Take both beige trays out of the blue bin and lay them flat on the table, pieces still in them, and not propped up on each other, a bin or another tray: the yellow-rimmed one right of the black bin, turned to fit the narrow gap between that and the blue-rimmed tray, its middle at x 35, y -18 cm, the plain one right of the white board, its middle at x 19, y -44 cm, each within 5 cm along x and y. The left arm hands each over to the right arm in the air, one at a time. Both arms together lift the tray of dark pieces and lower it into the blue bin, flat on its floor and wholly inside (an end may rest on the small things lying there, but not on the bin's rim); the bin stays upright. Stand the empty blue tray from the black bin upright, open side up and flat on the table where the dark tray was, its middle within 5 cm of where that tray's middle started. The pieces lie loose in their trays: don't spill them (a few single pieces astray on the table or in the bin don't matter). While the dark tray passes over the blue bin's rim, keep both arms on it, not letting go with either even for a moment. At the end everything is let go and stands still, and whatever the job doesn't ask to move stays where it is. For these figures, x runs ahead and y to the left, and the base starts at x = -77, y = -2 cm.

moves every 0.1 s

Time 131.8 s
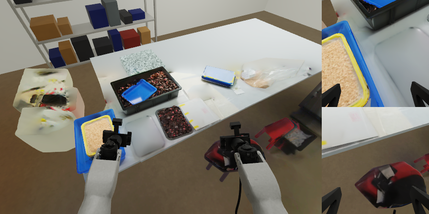C548 R589684361511562578598482501089e581653210 L443680365494560580599514497089e449653213 E500549

B504498505 E499500
R503505496 L500497502 B509496510
R503506496 L500497502 B513493514
R503504497 L499497502 B516492516
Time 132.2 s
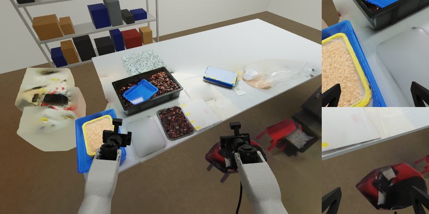C548 R589684362510562578598482501089e581653211 L443680365494560580599514497089e449653213 E500549

R502503498 L499498501 B518491516
B518491516
B518490516
B518490516
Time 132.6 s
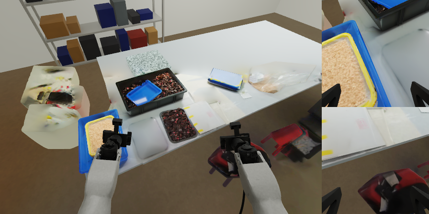C549 R592685367510562578598482501089e584653216 L446681370494560580599514497089e452653218 E500549

B518490516
B518490516
B518491516
B517491516
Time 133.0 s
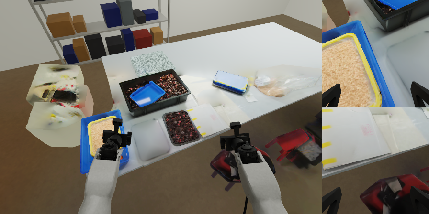C549 R594682362511562578598482500089e585651211 L448678367494560580599514496089e453651215 E500549

B517491516
B517491516
B518490516
B518490516
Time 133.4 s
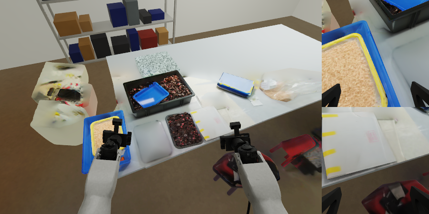C549 R589686361510562578598482502089e581654210 L443682364493560580599514498089e449654212 E500549

B518490516
B518490516
B518490516
B518491516
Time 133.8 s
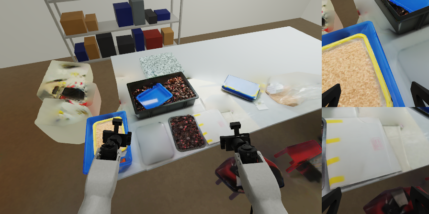C548 R585685361510562578598482501089e577654210 L439681365494560580599514497089e445654212 E500549

B518491516
B517491516
B517490516
B517490516
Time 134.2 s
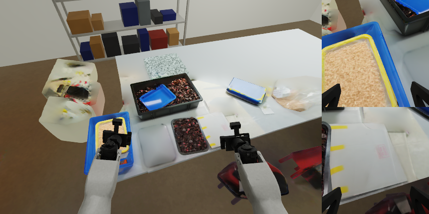C549 R588685362509562578598482502089e581654211 L442681364493560580599514498089e449654212 E500549

B517490516
B518490516
B518490516
B518490516
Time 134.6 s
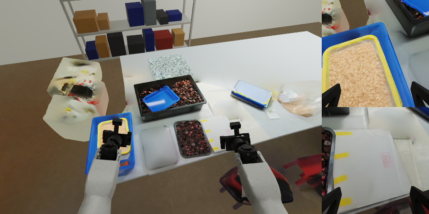C550 R592686358511562578598482501089e582655207 L446682363494560580599514496089e450655210 E500549

B518490516
B517490516
B517491516
B517491515
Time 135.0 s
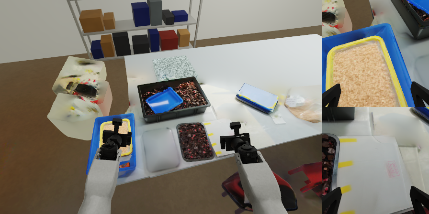C548 R589683364510562578598482501089e580651213 L443679367494560580599514497089e448651215 E500549

B517491516
B518490516
B518490516
B518490516
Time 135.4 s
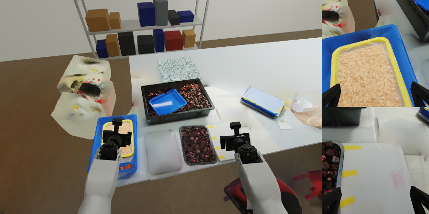C549 R586689364511562578598482501089e577658213 L440685368494560580599514497089e445658216 E500549

B518490516
B517490516
B517490516
B517490516
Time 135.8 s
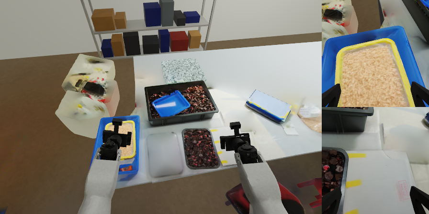C549 R588682362511562578598482501089e578650211 L441678367494560580599514497089e446650214 E500549

B517490516
B517490516
B517490516
B518490516
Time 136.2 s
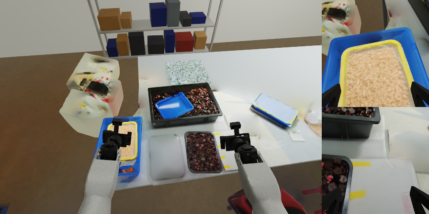C548 R590684359512562578598482500089e579652208 L444680365495560580599514496089e447652213 E500549

B518490516
B518490516
B517490516
B517490516
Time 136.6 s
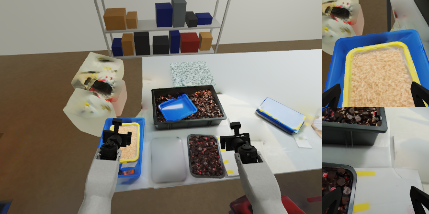C548 R590683361510562578598482502089e582652210 L443679364493560580599514498089e450652212 E500549

B517491516
B517491516
B517490516
B513492511
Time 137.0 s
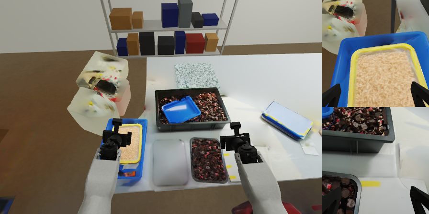C548 R588683361510562578598482501089e579652210 L442679365494560580599514497089e447652213 E500549

B508494506
B505496502
hold
hold
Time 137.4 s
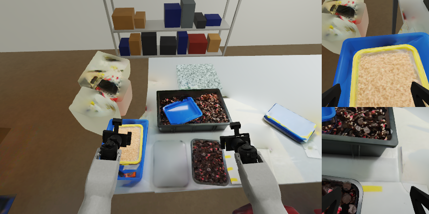C548 R588683360511562578598482501089e579652210 L442679365494560580599514497089e447652213 E500549

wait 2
L497503500498500499495
L494506500495499499495
L488512499490498497483
L483514501486497496485
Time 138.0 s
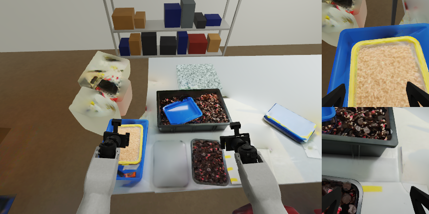C548 R588683360511562578598482501089e579652210 L440684363495568573599511497073e446652215 E500549

L479515502484497496477
L478515503484497496485
L478516502484496495477
R500498500e500502501 L474515500482496497485e372454535
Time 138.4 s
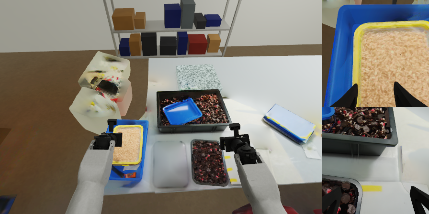C548 R588685360511562577598482501089e579652210 L435692364498580560600503499041e437649224 E500549

R500498500e501506500 L474518498482497497483e374452539
L466526496479496497492e388452541
R500504501 L462527493480495498500e403452538
R500502500 L461528492482495500500e419455534
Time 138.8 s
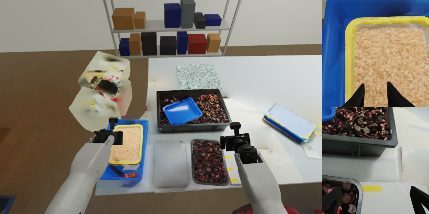C548 R588684360511562578598482501089e579652210 L436695365502586551600498498028e418642230 E500549

L462526493486495501500e434460529
L465522496490496502500e449467523
L470517499494497502500e463475518
L478508504498498502500e477483513
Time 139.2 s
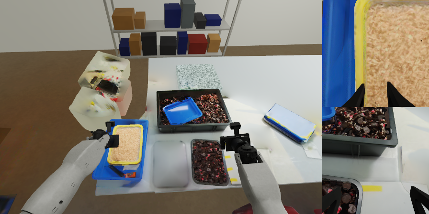C548 R588684360511562578598482501089e579652210 L428703363501591541600499501028e403633237 E500549

L488501506
L498502504
L502507501e491493507
L502508501e489491509
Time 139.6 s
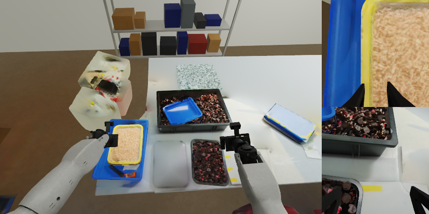C548 R588684360511562578598482501089e579652210 L429705363501591541600498501028e400630239 E500549

L497502502
L490495507
L494498504
L498501501
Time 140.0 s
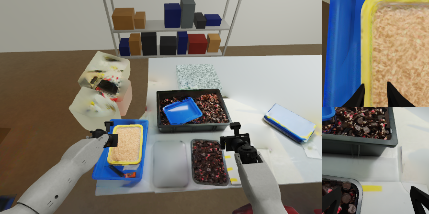C548 R588684360511562578598482501089e579652210 L427704364500591541600499502028e398628240 E500549

L499501501
L499501501
L499501501
L499502501
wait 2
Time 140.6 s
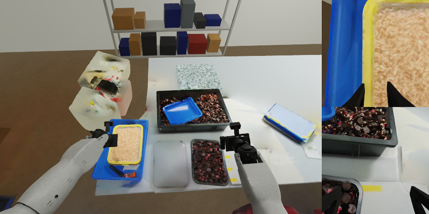C548 R588684360511562578598482501089e579652210 L427704364500591542600499502028e398628241 E500549

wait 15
L499503500
L498505499
L498507500
L500509500e492493507
L500508500e491491508
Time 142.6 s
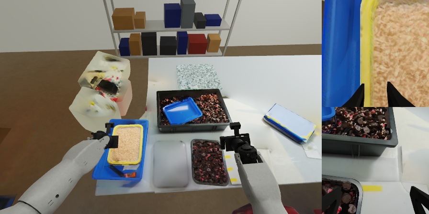C548 R588684360511562578598482501089e579652210 L428708364500591541600500501028e397627242 E500549

L496500502
L494497504
L498499501
hold
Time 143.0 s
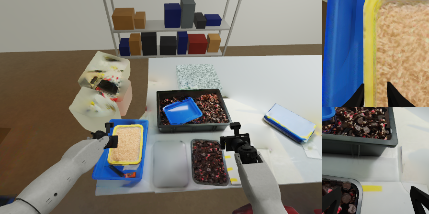C548 R588684360511562578598482501089e579652210 L426707364499591542600500501028e396626243 E500549

hold
hold
hold
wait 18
L500502500500500500471
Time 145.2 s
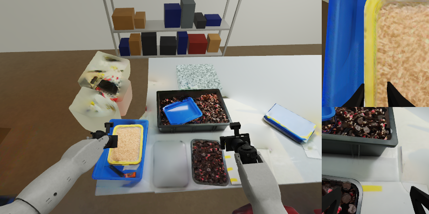C548 R588684360511562578598482501089e579652210 L426707364500591542600500502021e396626243 E500549

L500502500500500501471
L500501500500500501486
L501502500500500500489
L500502500500500500489
L501502500500500500489
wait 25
R498501499500501502500 L500496500
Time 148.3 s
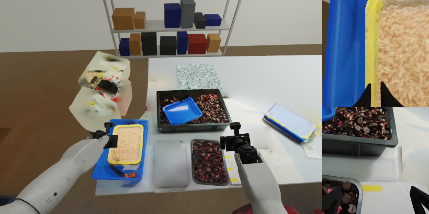C548 R588684360511562578598482501089e578652210 L426707364499591542600500502012e395625242 E500549

R495500499500502504500 L499492500
R489498497500504507500 L500481501
R484496496500505510500 L499470502e483486502
R479495494500506513492 L503461505e481483505
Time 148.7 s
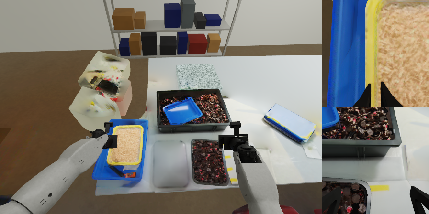C548 R584682360508563577600492496087e572653209 L427702361498592539600501502012e393624242 E500549

R478496493499507515492 L505455511
R484497495499506511500 L504463512503499500490
R483497496500506510500 L514469509
R482496495500506512500e482500497 L522471505501499498490e495490512
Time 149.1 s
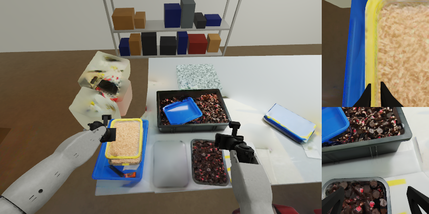C548 R578680358504565576599509486081e560652209 L428690364496592540600503504012e390620243 E500549

R486496495500506511500e491501496 L524473506501499498490e493487514
R485497494499505510492 L527470512503499498490
R486497494499506510492 L523468516503496500490
R481496495500505512500e485500497 L528473513503497499490
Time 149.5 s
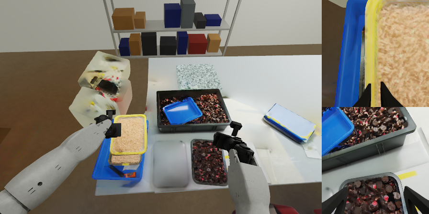C548 R572677356501565576595524478073e554652208 L435681365493591540600504508012e390618248 E500549

R480496495500505512500e490500496 L542480510502499496490e507496522
R485496494499505511500 L546484509501498497490e508494526
R489497494499506509500 L536481512502497499490
R482496495500506511492e486499496 L526479518504497499490
